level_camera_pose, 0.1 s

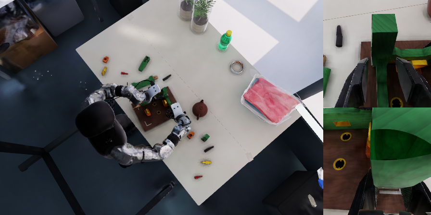R 53 1227 324, -37 60 71, 89 1 46, 26. L -10 1187 399, 72 60 35, 44 -1 -90, 36. Camera 1257, -1 97 26, 100 1 0
R513807331463560571589501546026 L498797350572560535544499410036

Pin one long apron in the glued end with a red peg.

R514807331464560571589501545000 L495796351572561533542500409043
